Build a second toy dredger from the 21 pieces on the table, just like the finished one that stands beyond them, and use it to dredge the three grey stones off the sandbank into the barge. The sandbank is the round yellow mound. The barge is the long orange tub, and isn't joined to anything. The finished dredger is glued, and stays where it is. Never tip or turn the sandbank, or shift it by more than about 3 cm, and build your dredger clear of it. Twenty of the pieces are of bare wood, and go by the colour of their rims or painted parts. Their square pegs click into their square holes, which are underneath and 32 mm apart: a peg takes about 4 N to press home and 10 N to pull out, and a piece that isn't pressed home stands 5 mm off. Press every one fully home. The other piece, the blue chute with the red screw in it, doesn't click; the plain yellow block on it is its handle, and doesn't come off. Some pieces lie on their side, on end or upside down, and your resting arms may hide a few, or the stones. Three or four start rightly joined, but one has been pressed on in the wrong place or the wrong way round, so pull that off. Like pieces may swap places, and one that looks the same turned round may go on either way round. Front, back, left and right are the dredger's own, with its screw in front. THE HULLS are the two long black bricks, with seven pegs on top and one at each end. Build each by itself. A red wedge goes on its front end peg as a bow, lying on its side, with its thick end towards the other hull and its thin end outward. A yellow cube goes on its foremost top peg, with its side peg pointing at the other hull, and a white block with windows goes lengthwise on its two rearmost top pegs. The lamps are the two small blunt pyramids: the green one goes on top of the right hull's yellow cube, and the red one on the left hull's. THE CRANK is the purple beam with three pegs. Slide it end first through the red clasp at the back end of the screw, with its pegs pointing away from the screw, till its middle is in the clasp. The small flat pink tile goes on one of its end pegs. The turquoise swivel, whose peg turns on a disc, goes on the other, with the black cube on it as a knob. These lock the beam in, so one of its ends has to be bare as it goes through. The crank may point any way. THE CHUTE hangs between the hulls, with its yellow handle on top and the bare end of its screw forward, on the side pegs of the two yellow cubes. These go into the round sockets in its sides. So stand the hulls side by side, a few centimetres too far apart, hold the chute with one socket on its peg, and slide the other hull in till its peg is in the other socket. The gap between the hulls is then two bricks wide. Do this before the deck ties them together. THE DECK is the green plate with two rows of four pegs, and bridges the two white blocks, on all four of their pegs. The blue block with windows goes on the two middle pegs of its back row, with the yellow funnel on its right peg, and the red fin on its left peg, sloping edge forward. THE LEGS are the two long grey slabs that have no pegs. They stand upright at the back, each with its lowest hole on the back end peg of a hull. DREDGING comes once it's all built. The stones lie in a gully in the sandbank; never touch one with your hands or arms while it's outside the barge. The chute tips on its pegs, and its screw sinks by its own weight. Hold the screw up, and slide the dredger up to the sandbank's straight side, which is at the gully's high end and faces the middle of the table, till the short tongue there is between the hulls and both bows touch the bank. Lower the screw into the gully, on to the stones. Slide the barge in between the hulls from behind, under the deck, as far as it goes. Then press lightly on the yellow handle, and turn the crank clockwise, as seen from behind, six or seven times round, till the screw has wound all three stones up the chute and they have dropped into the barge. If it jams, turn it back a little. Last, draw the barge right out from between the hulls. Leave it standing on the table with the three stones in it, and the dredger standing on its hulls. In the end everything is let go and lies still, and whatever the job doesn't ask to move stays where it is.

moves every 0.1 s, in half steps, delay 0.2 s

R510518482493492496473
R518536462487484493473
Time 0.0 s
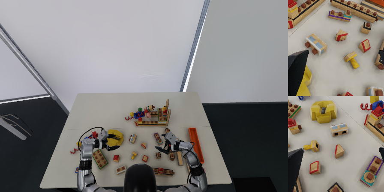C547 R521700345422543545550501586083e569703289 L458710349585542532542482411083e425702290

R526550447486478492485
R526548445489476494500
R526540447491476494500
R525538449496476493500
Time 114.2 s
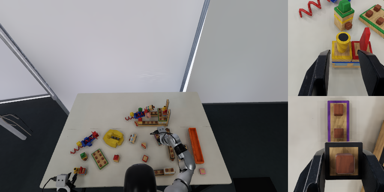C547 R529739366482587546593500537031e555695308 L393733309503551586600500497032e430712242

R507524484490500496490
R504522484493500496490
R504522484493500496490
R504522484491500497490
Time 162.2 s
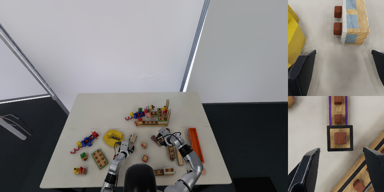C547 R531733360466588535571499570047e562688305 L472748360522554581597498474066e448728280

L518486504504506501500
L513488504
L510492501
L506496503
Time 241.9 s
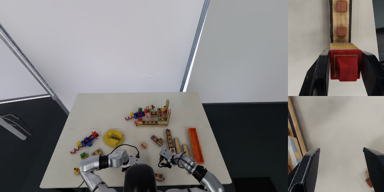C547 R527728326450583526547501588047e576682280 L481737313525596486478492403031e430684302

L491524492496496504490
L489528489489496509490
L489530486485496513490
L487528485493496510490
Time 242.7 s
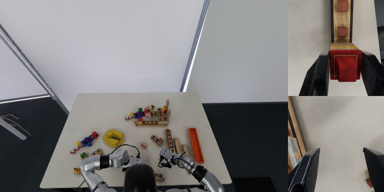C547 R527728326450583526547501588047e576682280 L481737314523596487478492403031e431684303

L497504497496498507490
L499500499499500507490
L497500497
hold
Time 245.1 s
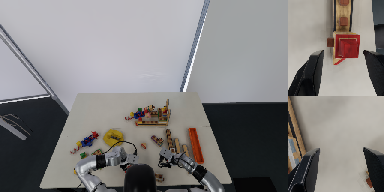C547 R527728326450583526547501588047e576682280 L477731315525596487481492402047e428680300

L504496501
L503496500
hold
hold
hold
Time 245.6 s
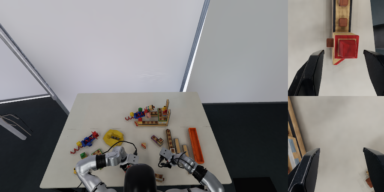C547 R527728326450583526547501588047e576682280 L478730315525596487480492402047e428680300

hold
R501494510509510503500 L511492500504492484509
R502488518518520504500 L521484498507484467509
R507480530527532507500 L540466497509474448505
R510470538533540510500 L555450498514470438500
R529478534531552508500 L568438505514464432500
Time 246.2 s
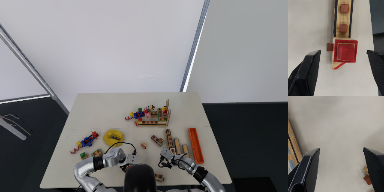C547 R529728327453582534555497584047e576682277 L480729315537593491486496401055e426681297

R541484529533560507500 L572434512515460431500
R561500509524568504500 L570436526512454431500
R575514495514572503500 L564438538509450433500
R572524484501572507500 L553448563505444441500
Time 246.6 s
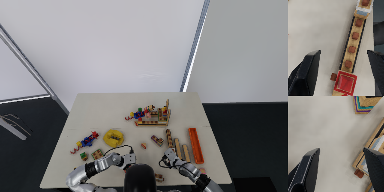C547 R536728330466573560580489559047e577685269 L490720316569572510510505401055e420685289

R562524483496570513500 L542460580501438445500
R537530500493552516500 L528480600494432455500
R517538517493534516500 L512498616488426463500
R504544524493518510500 L501524613481424476500e553572541
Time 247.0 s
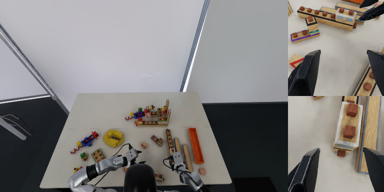C547 R548732329492570571598492519047e576695261 L499711328581543539544499410055e421692289

R500550520492512509500 L492542608477424486500e561566541
R500536508494506503500 L487560585473428502500
R501520499 L484572565470432513500
R500510494 L486582534468438521500
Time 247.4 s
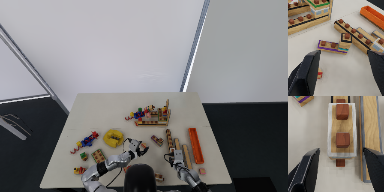C547 R549738333495571570600499507047e575700264 L501714347562537569578482439055e431704296

R499504496 L486592517465442527500
R497504494 L486590503466450531500
R499502496 L487584496466456534500
R497502497 L490566496473466530500
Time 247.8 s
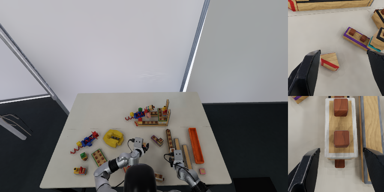C547 R549739333496572569600499506047e575701265 L499728354529557577596485476055e443710301

R496500499 L493550499479476524500e552512507
L494528500489488517500e531510500
L497512500497496509500
L496500501
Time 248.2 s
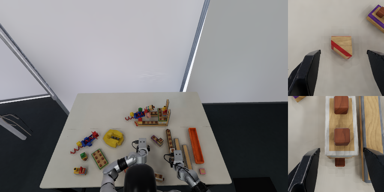C547 R549739333496572569600499506047e575701265 L498739354504572570600498497055e453713304

hold
L503498497
L504498496
L504498496
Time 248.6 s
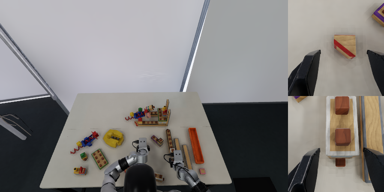C547 R549739333496572569600499507047e575701265 L497740354501572569600500499055e455713303

L503500497
hold
hold
hold
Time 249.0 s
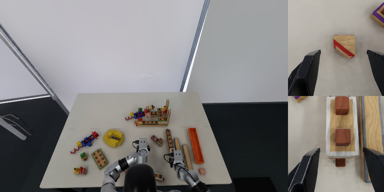C547 R549739333496572569600499507047e575701265 L497740354501572570600500498055e455713303

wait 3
R500516511 L501514507
R499530521504502501500 L503526511
R504530518 L500526511
R506528517 L497524514
R504524518 L499524516
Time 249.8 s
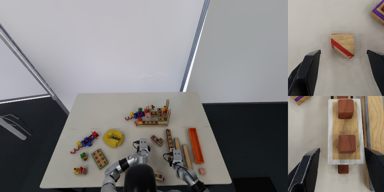C547 R548742335496571570600500506047e574703266 L498742354501572570600501497055e455714303

R503524520 L499524516
R506520514 L497520517
R504516513 L499516516
R503514511 L497514514
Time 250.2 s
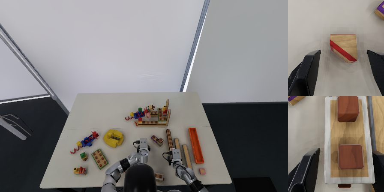C547 R548746338496571571600500506047e572707268 L498746356501572569600501497055e456714303

R501510507 L499508513
R503504503 L497506514
L500506514
L499504513
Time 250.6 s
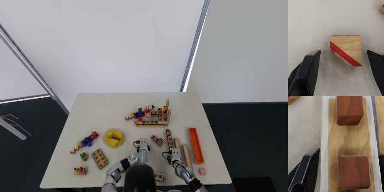C547 R548748340496571570600500506047e572708270 L498749358501572569600501498055e457715303

L499502510
L499498507
R503500503501500499472 L500496506
R501500501501500499472 L500494506
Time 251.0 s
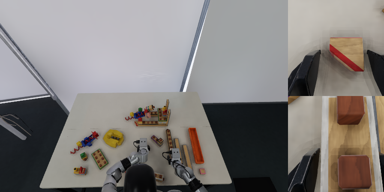C547 R548748340496571570600500506047e572708269 L497751359501572569600501498055e457714303

R501500501500500500483 L500494506
R500500500500500500489 L500496503
R500500500500500500489
R500500500500500500489
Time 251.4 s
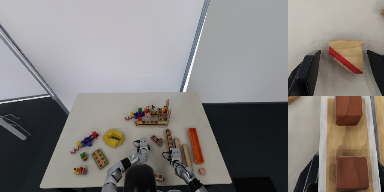C547 R549748340497571571600499506031e571708270 L498750359501572569600501498055e458714303

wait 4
L500500503
hold
L499502501497500500463
L500502500497500500463
L500500500497500500477
L500502500497500500488
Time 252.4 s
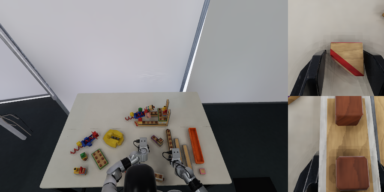C547 R549748340497571571600499506031e571708270 L497750360500572570600501498036e458714303

L501502499499500499488
L500500500500500500488
L500478500
L500456500
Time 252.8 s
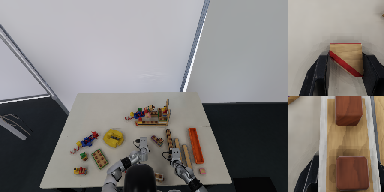C547 R549748340497571571600499506031e571708270 L497750360500572569600501498031e458713304

L503460500510522493490
L499476501520542489490
L499488499527554487490
L506490494528560488490
